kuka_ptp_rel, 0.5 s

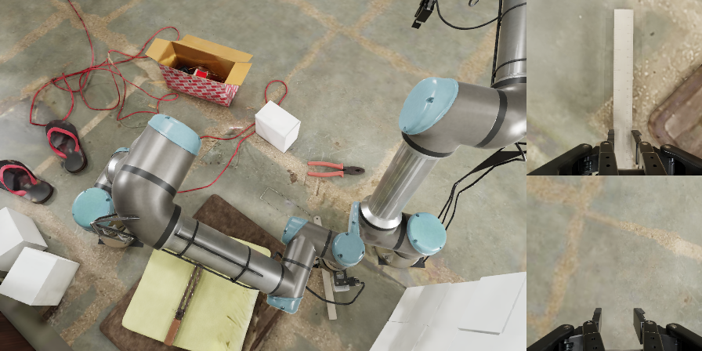R joints 80 -71 61 -80 -90 -83, 640 -453 362, 0 0 -100, -96 29 0, 42. L joints -18 -54 85 -121 -90 -117, -84 -222 38, 0 -1 -100, -16 99 -1, 24. Camera -221 -20 1099, 38 2 -93, 7 -100 1

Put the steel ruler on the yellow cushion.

R: GRIP(41.6)
L: PTP_REL {A1 -5.20, A2 -15.95, A3 11.54, A4 4.57, A5 -0.03, A6 -0.19}
L: GRIP(0.2)
